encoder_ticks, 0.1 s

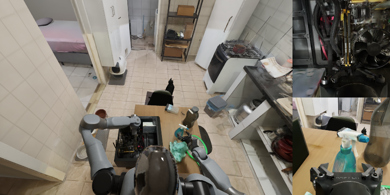R joints -83 31 17 114 54 -18 11, 501 -294 119, 84 22 -50, 26 -97 0, 90. L joints 153 53 -86 -96 21 -15 55, 492 154 63, 16 1 -99, -8 100 0, 8. Camera -89 33 1241, 67 3 -74, 6 -100 2
1107,2400,2246,3344,2665,1843,2175,90,3794,2650,1064,954,2288,1872,2672,8

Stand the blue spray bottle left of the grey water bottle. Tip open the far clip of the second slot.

1152,2424,2217,3316,2649,1829,2167,90,3790,2660,1085,962,2287,1880,2653,8
